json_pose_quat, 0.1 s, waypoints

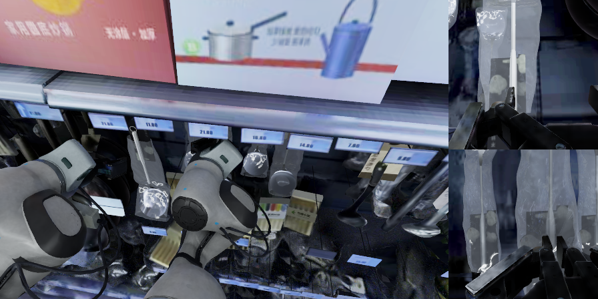R 561 40 1101, 95 2 -30, -2 100 1, 11. L 411 299 1127, 85 -2 -53, 2 100 0, 84. Camera -10 -68 1605, 72 11 -69, 16 -99 0
{"right": {"position": [0.561, 0.040, 1.101], "rotation": [0.592, -0.004, 0.806, 0.010], "gripper": 0.011}, "left": {"position": [0.411, 0.299, 1.127], "rotation": [0.483, 0.009, 0.876, -0.004], "gripper": 0.084}}

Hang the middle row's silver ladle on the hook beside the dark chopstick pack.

{"right": {"position": [0.524, 0.033, 1.100], "rotation": [0.581, -0.005, 0.814, 0.003], "gripper": 0.000}, "left": {"position": [0.402, 0.328, 1.137], "rotation": [0.487, 0.020, 0.873, -0.014], "gripper": 0.085}}
